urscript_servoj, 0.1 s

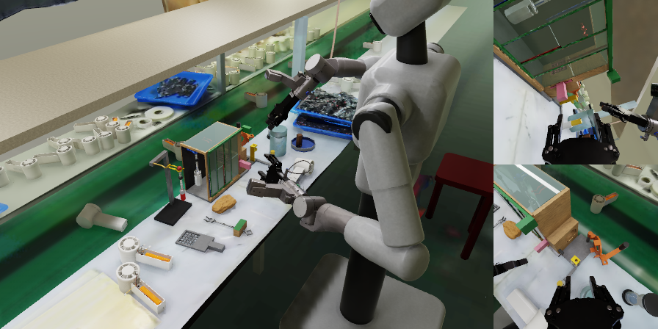R joints 48 52 -56 -118 84 58 -25, 443 -82 154, 47 44 -76, 67 -74 -1, 35. L joints 31 20 20 -111 -75 -2 -15, 371 73 87, 87 -49 1, -17 -29 94, 59. Camera -187 1022 825, 46 -69 -56, -84 -55 -1
servoj([0.8307, 0.9020, -0.9840, -2.0633, 1.4624, 1.0038, -0.4346]) # right
rq_move(128) # right
servoj([0.5480, 0.3442, 0.3487, -1.9457, -1.3013, -0.0355, -0.2579]) # left
rq_move(42) # left

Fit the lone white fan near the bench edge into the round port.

servoj([1.0052, 0.8549, -1.0938, -1.7851, 1.1985, 1.0041, -0.0349]) # right
rq_move(125) # right
servoj([0.5137, 0.4922, 0.3517, -1.9239, -1.1589, -0.0114, -0.3834]) # left
rq_move(40) # left
